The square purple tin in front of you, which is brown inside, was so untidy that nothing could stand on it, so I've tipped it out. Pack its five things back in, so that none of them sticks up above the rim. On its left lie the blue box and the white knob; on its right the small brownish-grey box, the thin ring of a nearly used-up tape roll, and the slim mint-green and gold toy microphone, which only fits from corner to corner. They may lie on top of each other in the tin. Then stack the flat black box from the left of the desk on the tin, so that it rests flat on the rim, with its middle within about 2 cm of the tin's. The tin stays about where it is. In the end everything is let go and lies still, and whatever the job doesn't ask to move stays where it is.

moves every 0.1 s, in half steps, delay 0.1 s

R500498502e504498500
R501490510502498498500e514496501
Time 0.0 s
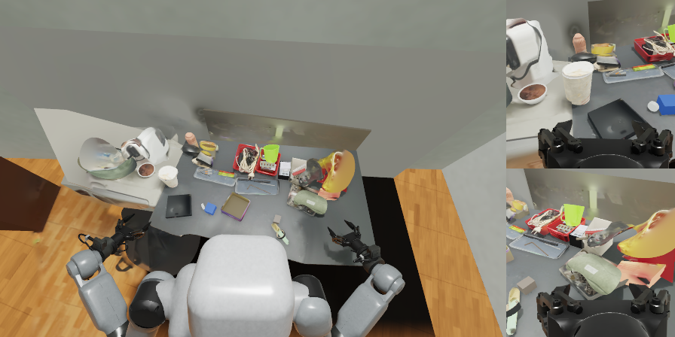C563 R605769319469556577593500537090e572750195 L381767321531558576592503461089e407747196

R499478522504494496500e530490502
R498468532504492494500e546482503
R494460540504490492500e560474504
R489454549505486490500e573466508
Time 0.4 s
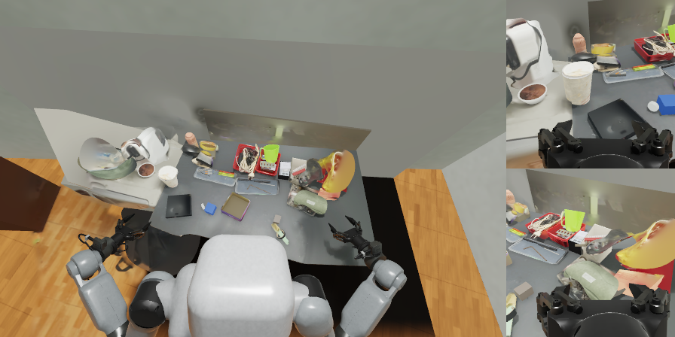C563 R605764324468555577592497540090e578748196 L381767321531558576592503461089e407747196

R479448557505482488500e585458513
R470444562505480488500e593448518
R458444567503480488500e600438524
R446448567501478490500e602428534
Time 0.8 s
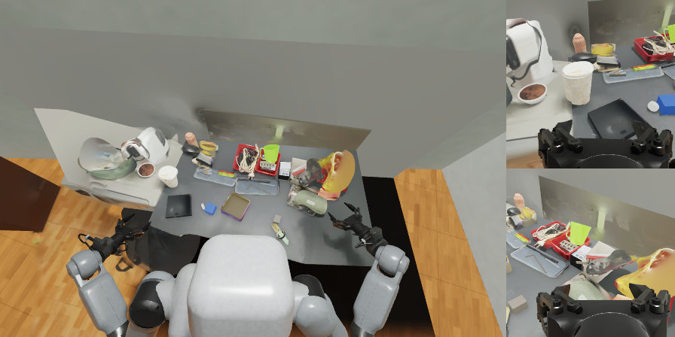C563 R601753336464553576586488549090e594739199 L381767321531558576592503461089e407747196

R430454564499474490500e605418544
R420464561497474490500e601410554
R407474558493474490500e598400566
R395488550491474491500e591392579
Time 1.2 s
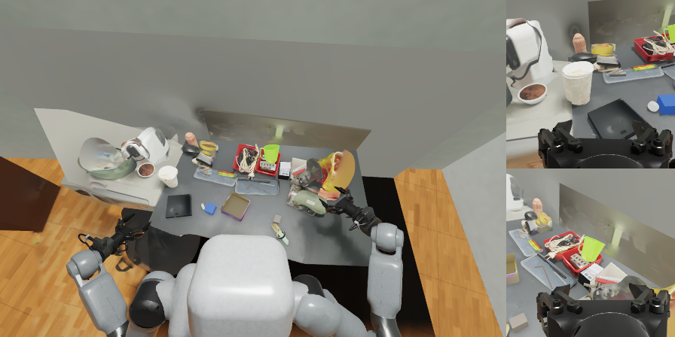C563 R588743350455555571577484561090e614723208 L381767321531558576592503461089e407747196

R386502541487474489500e582386589
R379520527483474489500e570382602
R379534515479476489500e555380615
R380552501475478487500e540380624
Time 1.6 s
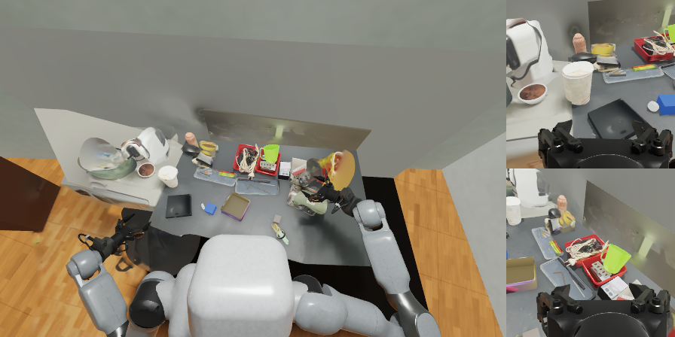C563 R566743358448562558566487573090e628702226 L381767321531558576592503461089e407747196

R387566487473478484500e522382633
R394580472471480482500e504386638
R403590460471482480500e487394643
R421598447470482476500e471400642
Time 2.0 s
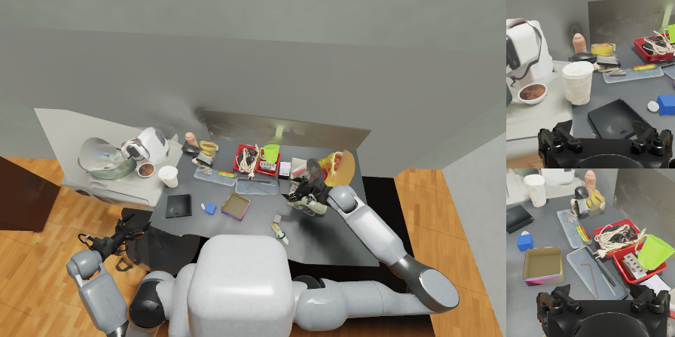C563 R544756356448576540557496582090e632679251 L381767321531558576592503461089e407747196

R436598440472484472500e454408641
R452602431472486470500e438418638
R467600420472486468500e426430631
R487596419474488466500e417440623
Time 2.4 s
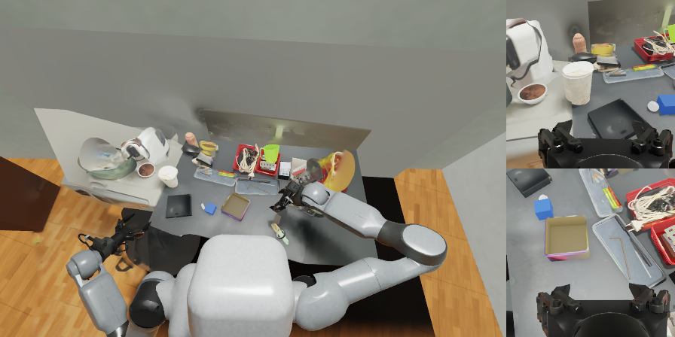C563 R533775345461590520551503586090e623662277 L381767321531558576592503461089e407747196

R499588418478488465500e409450614
R513580421480488465500e404460604
R521570425482488465500e403470592
R530560432486488465500e405478582
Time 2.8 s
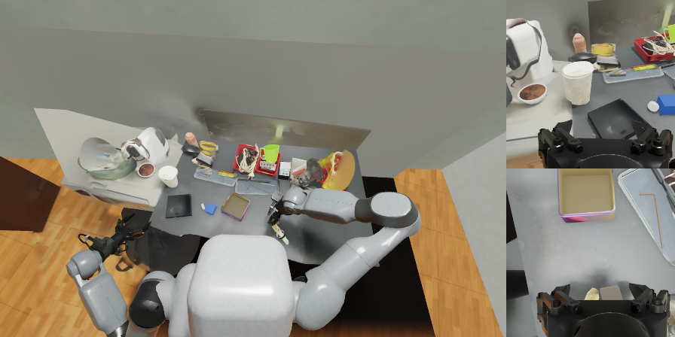C563 R534793328485599503546505589090e604653300 L381767321531558576592503461089e407747196

R534550438488488469500e408484570
R535540446490490471500e413488557
R535530456492490472500e423492547
R532522462495490478500e432496538
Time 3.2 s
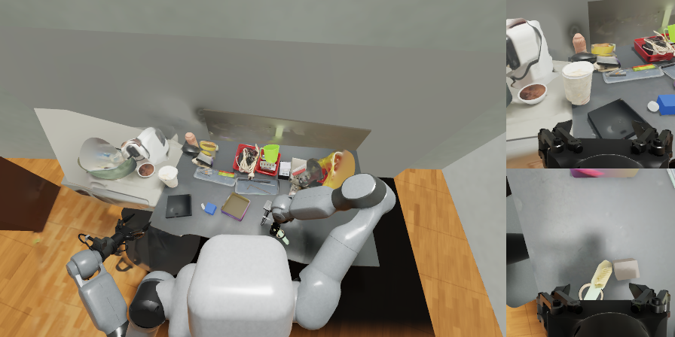C563 R540800319504600496542502591090e590650311 L381767321531558576592503461089e407747196

R526516470495492482500e446496527
R521510479497494486500e459500521
R511506489498496492500e477500511
R506504494e490500505
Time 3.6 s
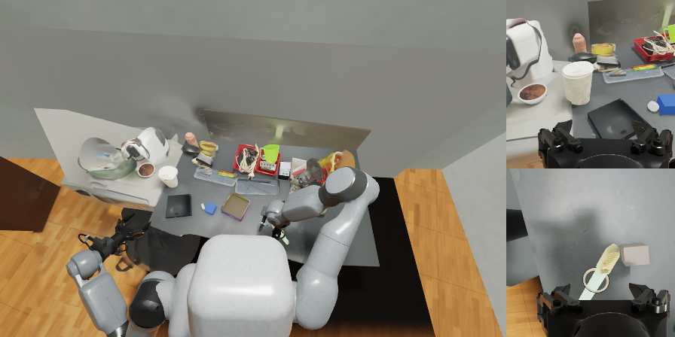C563 R544803314515599494538499592090e580649317 L381767321531558576592503461089e407747196

R504502498
R504502500
hold
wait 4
R502512498500496500479 L523512509496512508483
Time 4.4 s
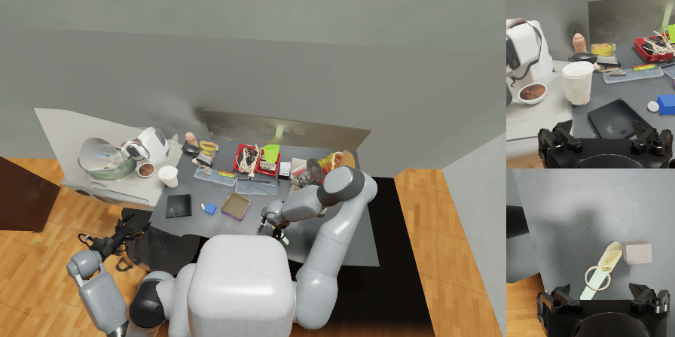C563 R545803314516599494538500592090e578650318 L381767321531558576592503461089e405746196

R502524496500492500479 L545522517491526519483
R504536492500494500484e445506523 L559526520489532521488e432458500
R504542494500494500495e432506528 L559526520491532521500e428454504
R514536495500494496500 L561530516489532521500
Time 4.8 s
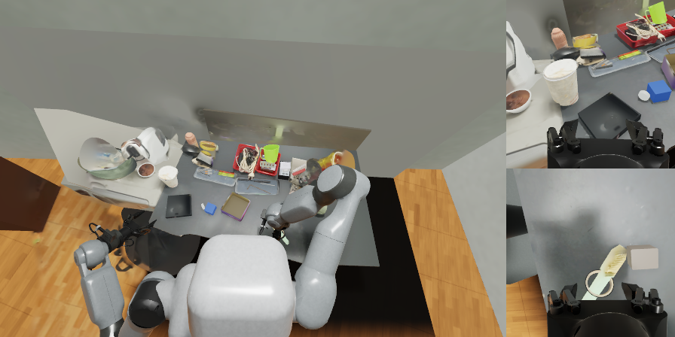C563 R545810313515599495534500594069e573652320 L390771325536567565581512443073e396741198

R510534495 L559528516489532521500
R504520498500500500460e471508512 L559526518491532521500
R500508500500500500460e468494506 L557526523491532521500
R502498502500500498460 L559526522491532521500e427460557
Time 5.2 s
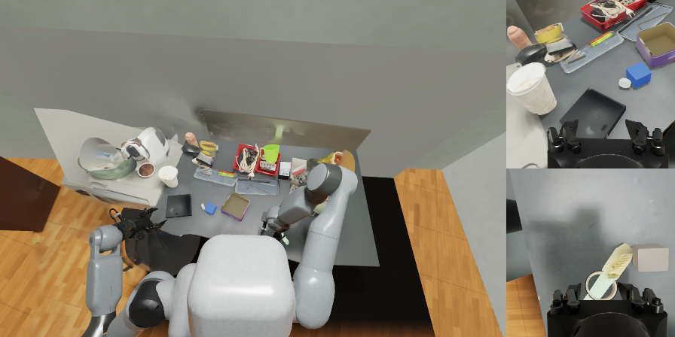C563 R546814312516599494533500594047e567654323 L402778329538577551564518425072e382734205

R500498502500500500460 L557524521491532521500e428458566
R498498502500500500460 L557526517489532521500
R498500504502500500460 L557526521491530521500
R498488502 L555528521491530521500
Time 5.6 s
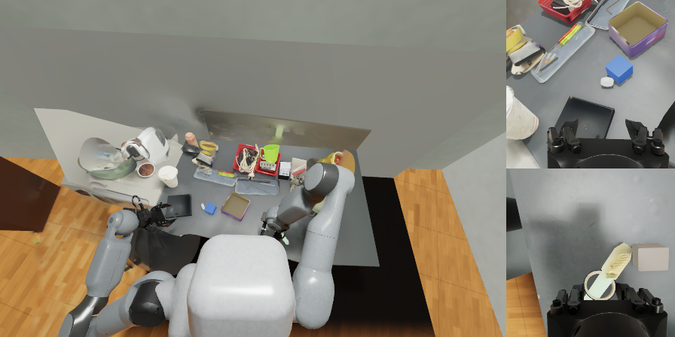C563 R547814312517598495533500594047e566653323 L412782333536585539545521413072e370728218

R498476498 L555528519489532521500
R498460498 L551526521489532521500
R498452500e495446478 L551526521489530521500
R498468502e489462487 L551526521491530521500
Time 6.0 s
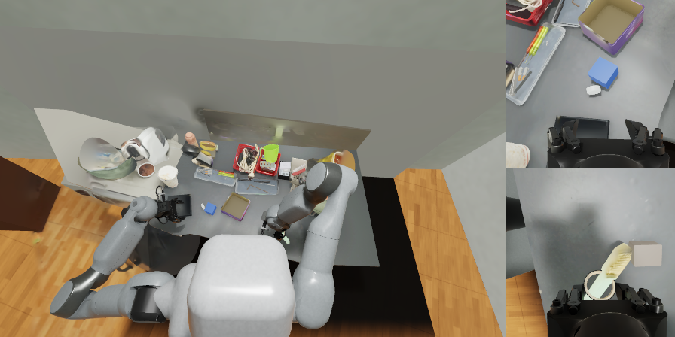C563 R547809312517598495533499594047e566649321 L423788337530592525521519404072e363723239

R502488502 L555526523491530521500
L553524521491528517500
R500500496 L549520521493526514500
L539518518493522514500e523502579
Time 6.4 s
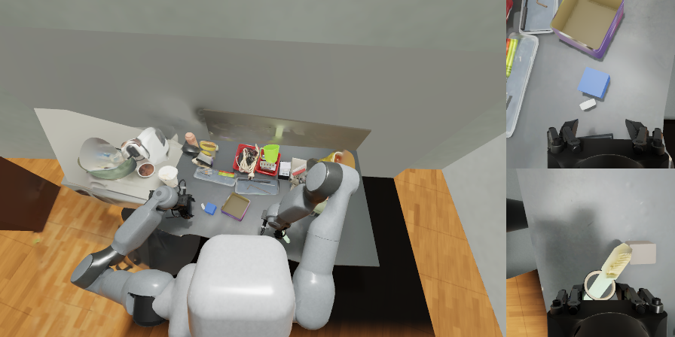C563 R546806313517599495533499594047e565645320 L433793340520597514498514401072e368728259

L539518516493520512500e519492577
L529516514495518512500
L529514510495516512500
L529514512495516512500
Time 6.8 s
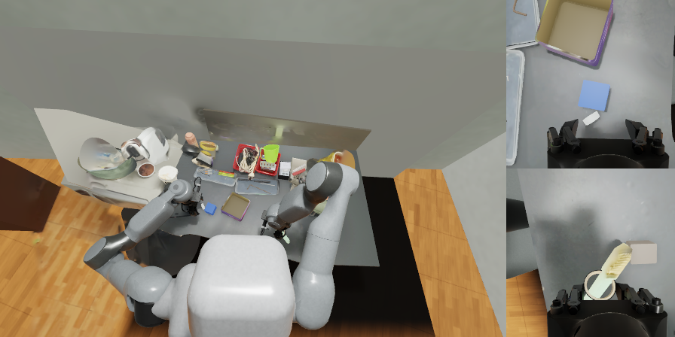C563 R546806313517599495533499594047e565645320 L440796343512599507483509402072e373729273

L529514512495516510500e518480561
L521512511497514510500e513474555
L511506509498508506500
L510506505498506504500
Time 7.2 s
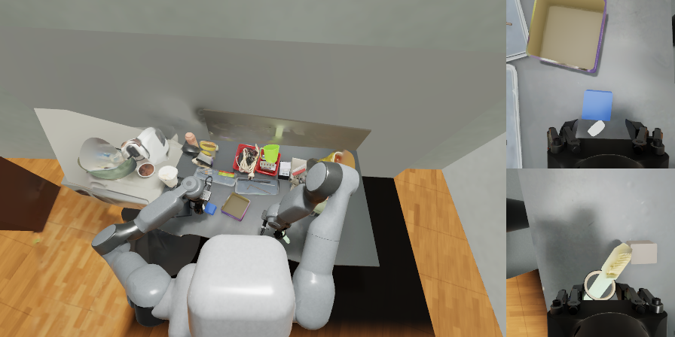C563 R546806313517599495533499594047e565645320 L445799345506600503473505404072e376727284

L510508505498506504500e506478532
L514506505498508504500e504472536
L504504508498506506500
L508504506498504504500
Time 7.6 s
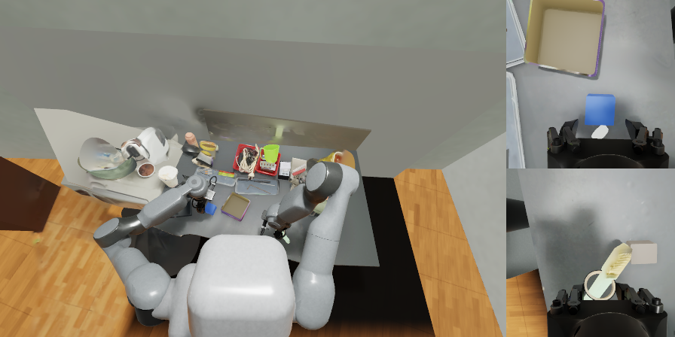C563 R546806313517599495533499594047e565645320 L448800346503600502468502405072e378723289

L508504504498504504500
L506504504498506504500e504470528
L508504504498506504500e502462532
L498502506
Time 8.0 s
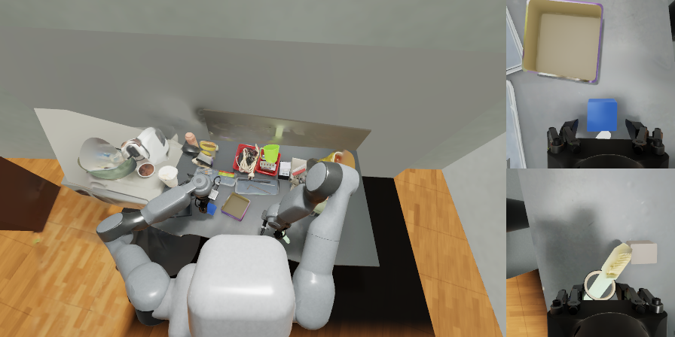C563 R546806313517599495533499594047e565645320 L450801346501600500465500406072e380721293

hold
hold
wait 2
R479482511500504504490 L502518498
R457462523502506508490 L502538496
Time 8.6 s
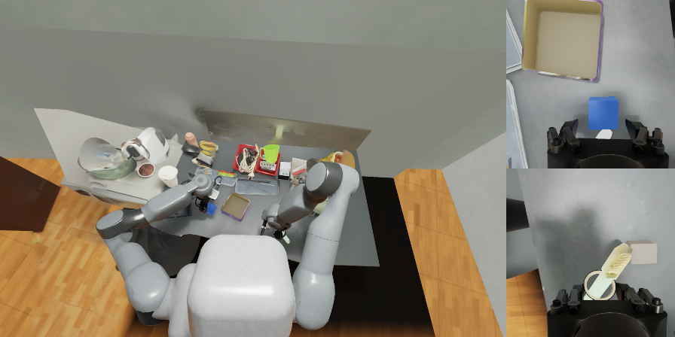C563 R546806312516599495534500594047e565644320 L450802347500600500464500407072e380719295

R452458531505504510490 L497544488
R446474533505506510490 L498534492e498494502
R438486536505508512490 L498524498e498486508
R432492542507508514490 L496518502
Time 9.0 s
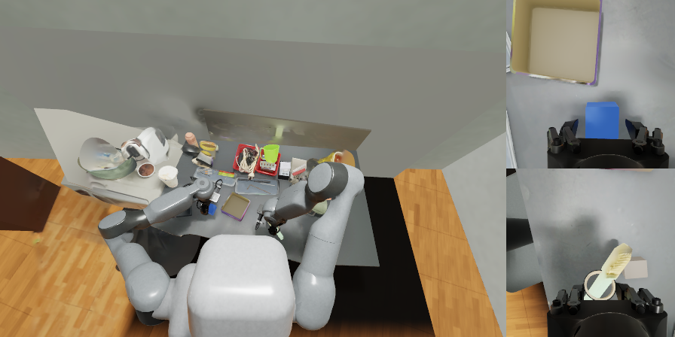C563 R536800317510599496538500592047e565640317 L450809346500600500464500407072e380720295

R454496529504506508490e488500503 L498512500
R454496527504506508490e488502505 L500506498500498500460
R440494534505506510490 L500502496500498500460
R436492538505508512490 L500502496500500500460e496482508
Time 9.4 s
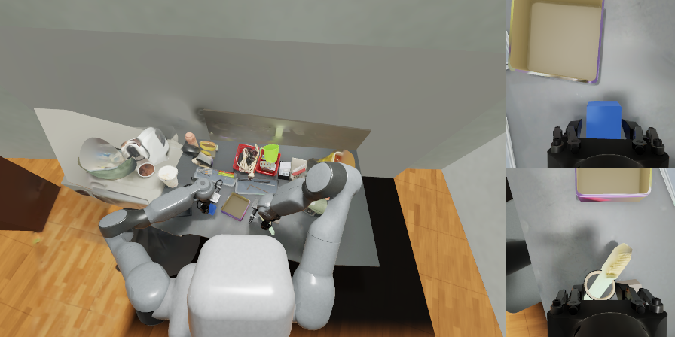C563 R526798323503600499543500590047e563640318 L450810347500600500465500406055e381720296

R434492538507508512490 L500502498500502498460e495480510
R434492538507508512490 L494502498500502500460
R450496527503504510490 L496500498500500500460
R454496527502504508490e508518508
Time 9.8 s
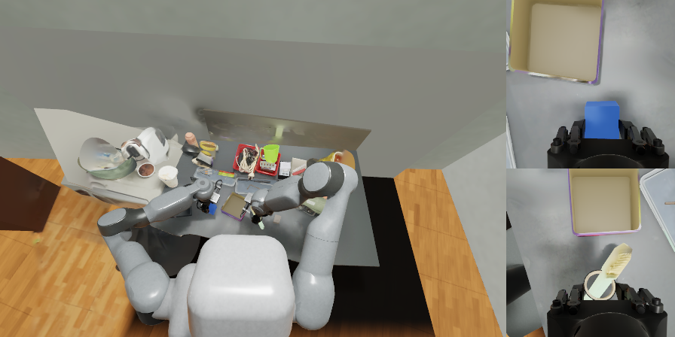C563 R514797330496600503548500588047e562642319 L450810347500600501464501407049e380717297

R446494529505506510490e507520510
R444494529505508512490 L500472498e493470512
R454494527503508510490 L500440500e489456515
R469496518502504506490 L501444510
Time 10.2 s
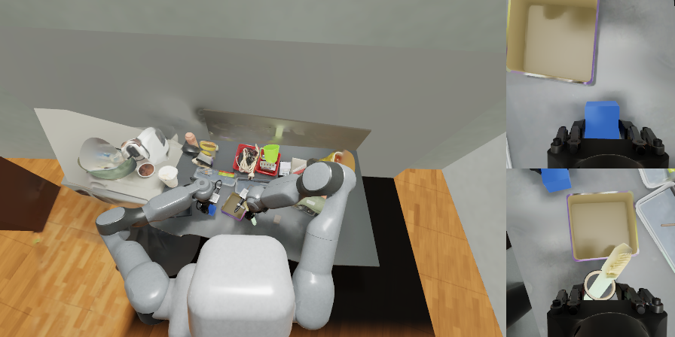C563 R505796335490599505552501585047e562644320 L449807345500600499465499406049e379715297

R467496518502502506490 L507456514502510498490
R463496518502504506490e506520508 L507456514500518496490
R461496522504504506490e508522508 L505464518504526494490
R465496518502504508490 L503480514506532492490e486466501
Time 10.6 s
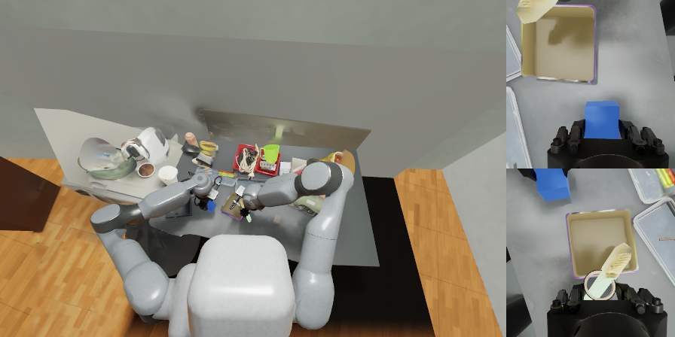C563 R498795339487599508554501584047e562646321 L450798347502600500456501410049e378710299

R471496516500504506490 L505490510504534492490e486466501
R473496516502504506490 L503488512504534494490
R475496514502504506490 L505490510504534492490
R477498511 L503492512506534492490
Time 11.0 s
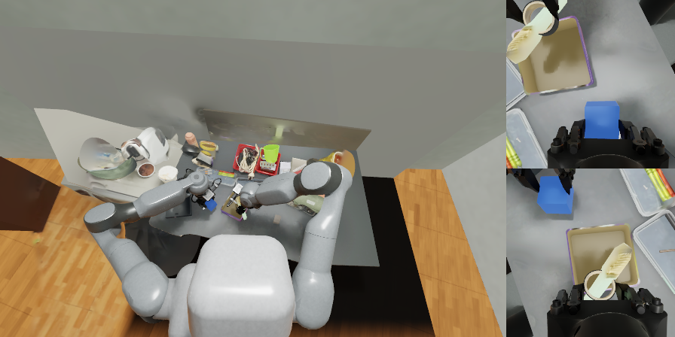C563 R493795342483598509556502583047e562649322 L451796349508600501434505425049e375705298

R479498513502502504490 L503492512506534492490
R481498511e510518505 L505492512504534492490
R485498509500502502490e512520505 L503492514504534494490e494478502
R485498509 L501492516504534494490e496480502
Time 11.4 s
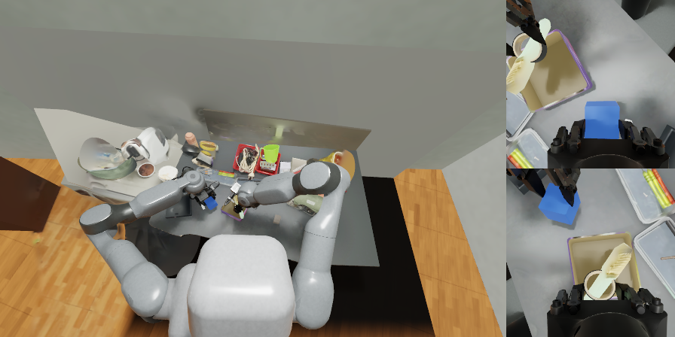C563 R490795343482598511557502582047e562650323 L452796350514599500418512445049e373703297

R487496509500502504490 L501492516504534492490
R489496509 L501494516504532492490
R489498509502502504490 L501492516504532492490
R489498509 L503492514504534492490
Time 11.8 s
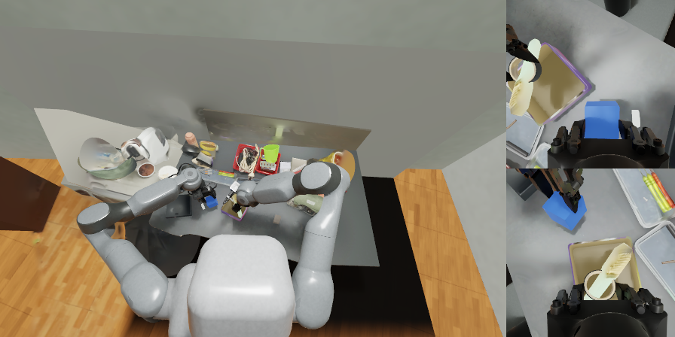C563 R488794345480597511558503581047e563652323 L453795352519598498407517468049e373701297

R492498504 L501492516504534492490
R494498502 L501494514504534492490
R496498502e510510501 L501494516504532494490
Re510510501 L505492516504532492490
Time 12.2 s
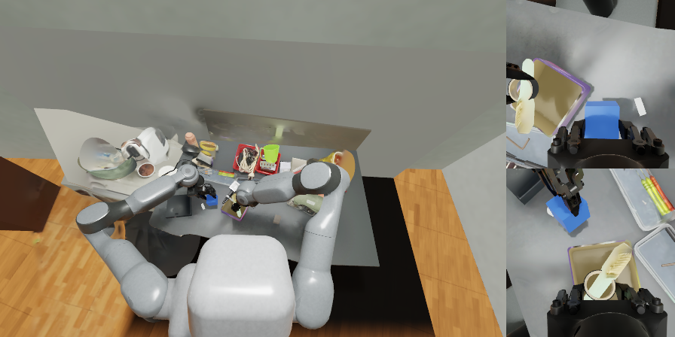C563 R487794345480597512558503581047e563652323 L453794354523597495403523494049e373698298

L509490515504534492490
L499490516504534494490
L487492515504534498490e566332564
L475494516504532500490e565378546
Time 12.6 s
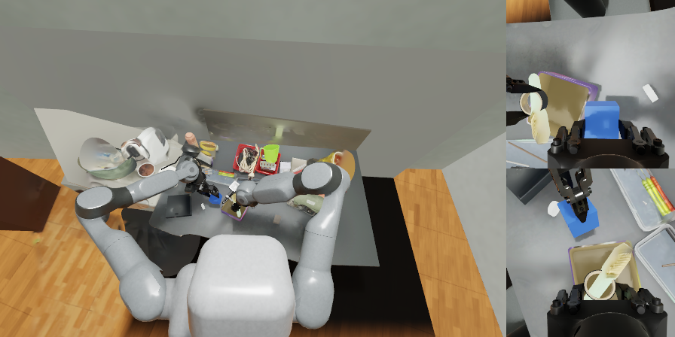C563 R487794345479597512559503581047e563653324 L457793356530595490407531518049e378680306

L481496513504522500490
L491496513502520498490
L500494508502526496490e539464522
L497492512504520498490
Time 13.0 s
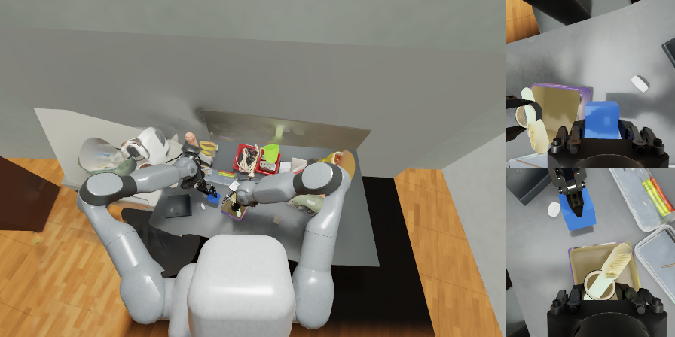C563 R486794345479597512559503581047e564653324 L455792358529595486414533540049e388666312

L495494510502506500490
L498496504e510488505
L502496502e510488503
L502494504
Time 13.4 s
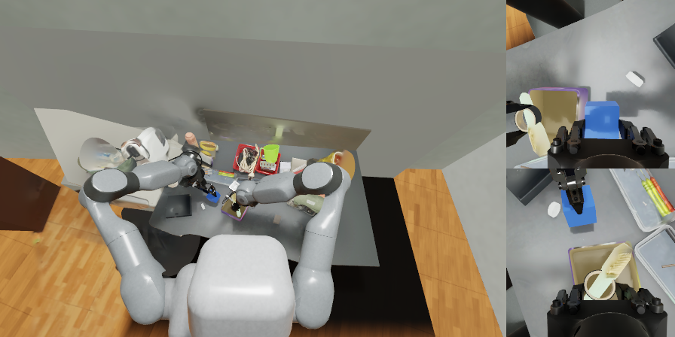C563 R486794345479597512559503581047e564653324 L454792359529595486415532542049e391663314

L502496502
L502496502
L502496502
hold
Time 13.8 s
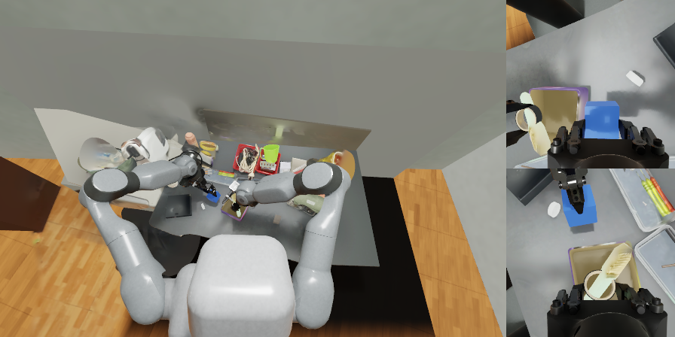C563 R486794345479597512559503581047e564653324 L454792359529595486415532542049e391662314

hold
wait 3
R500514502502502498490
R498526502504502496490
R498540496
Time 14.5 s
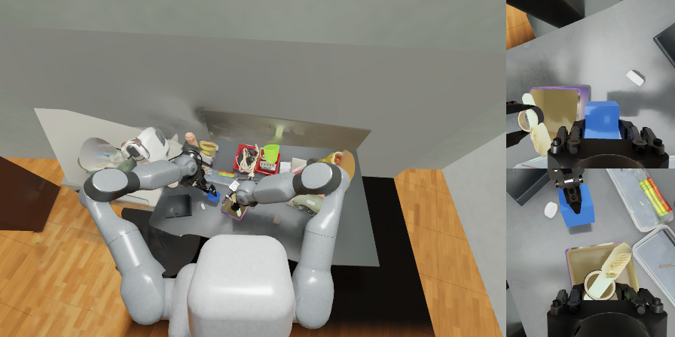C563 R486796347480597514560501580047e563655325 L455792359529595486415532542049e391662314

R500548494
R502554496
R502550494e503552512
R502534494e510542507
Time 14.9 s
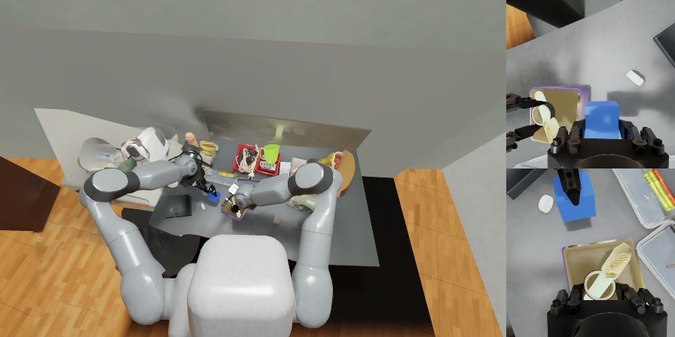C563 R486804346481597514559500581047e560661327 L455792359529595486415532542049e391662314

R498524494
R498524500
R500518498
R498514498
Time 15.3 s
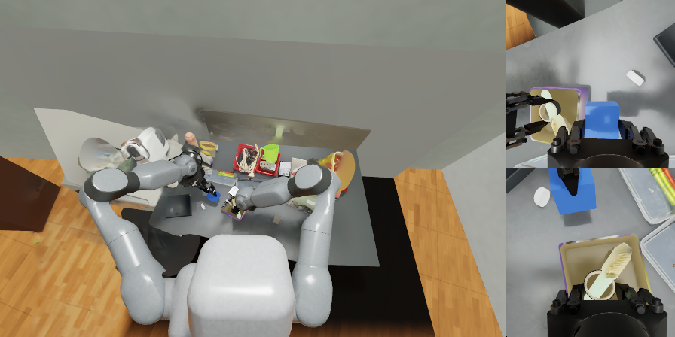C563 R486809346481597514560500580047e561667328 L455792359529595486415532542049e391662314

R494514500e504524504
R496512500e506524502
R494510498
R496508502
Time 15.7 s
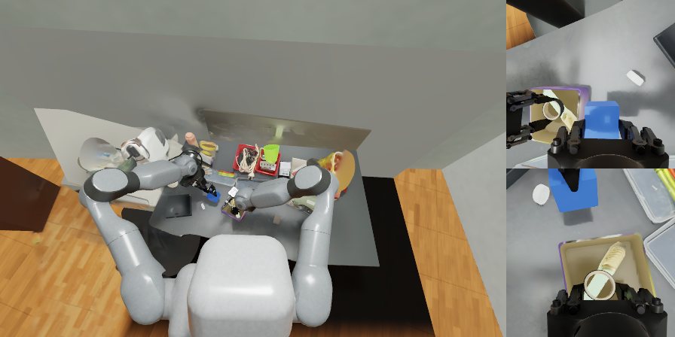C563 R486811346481597514559500581047e562670328 L455792359529595486415532542049e391662314

R494510500
R494510498
R496512498
R498516498e502522502
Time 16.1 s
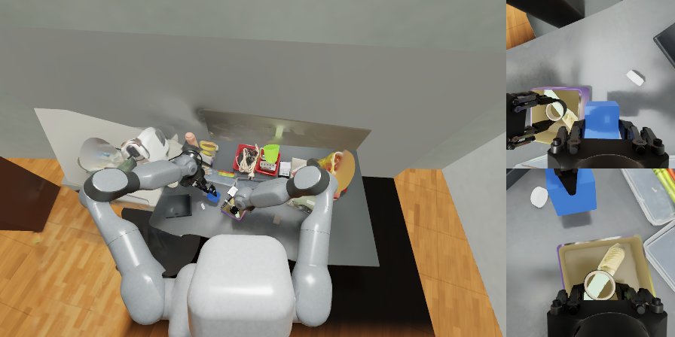C563 R485812347481597514560500580047e561671328 L455792359529595486415532542049e391662314

R500516496e504522502
R504512494
R508510494
R508508494
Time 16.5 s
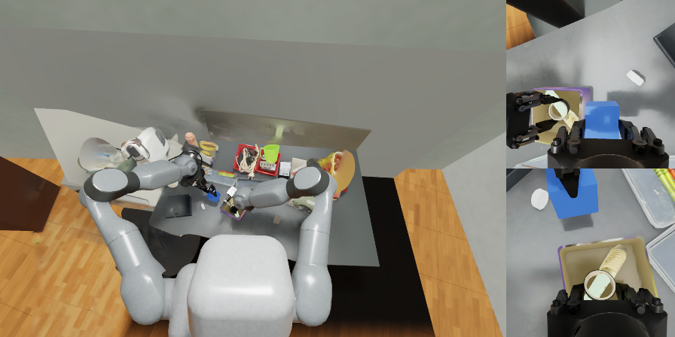C563 R483813348480597514559500581047e562674328 L455792359529595486415532542049e391662314

R508508494
R508508494
R508508494
R508508494
R508508494
R508508494
R508508494
R508508494
R508508494
R508508494
R508506494504500506490
R506504494513500511490
R511504489515500515490
R511502487515500519490e559526486
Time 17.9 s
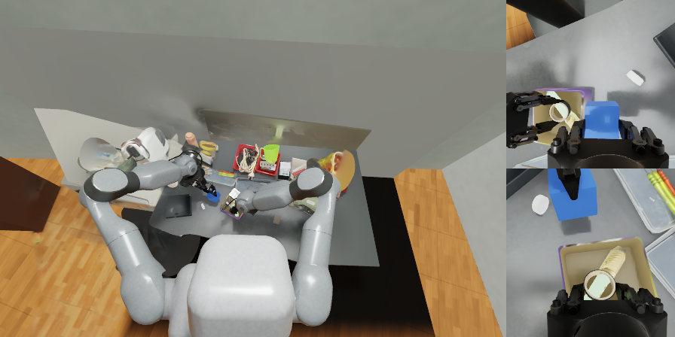C563 R483813349474594521559498581047e566675328 L455792359529595486415532542049e391662314

R513502487515500519490e561530484
R509502485515502519490
R507502486515502519490
R509502483515500519490
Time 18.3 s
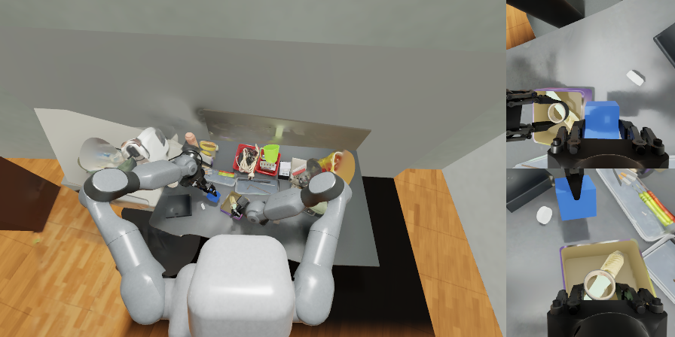C563 R483811349460585534560496580047e576680325 L455792359529595486415532542049e391662314

R511502485513500517490
R511504487511500517490
R507504490511500515490
R509506487511502511490
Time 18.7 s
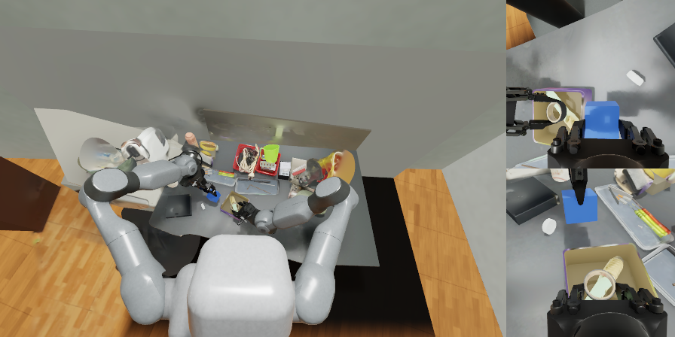C563 R483810349449574543560494580047e582685322 L455792359529595486415532542049e391662314

R505506488504500506490
R505508488
R502502494
R502502494
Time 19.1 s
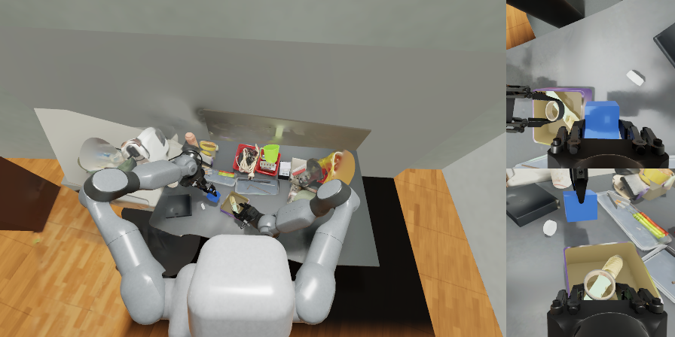C563 R484810348446570546560494580047e584687321 L455792359529595486415532542049e391662314

R502502496
R502502496
R502502496
R502502496
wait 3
R500492498500494498490
R498482498500488496490
R496480504500478492490
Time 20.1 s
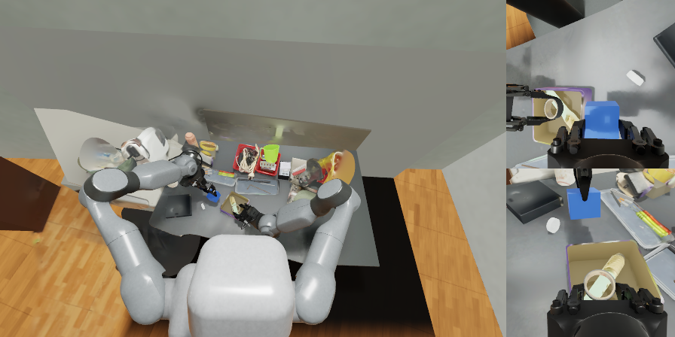C563 R484810346446572543558494582047e584685321 L455792359529595486415532542049e391662314

R494482508501468490490
R495484514503466488490
R495488514503468486490
R493486514503468488490
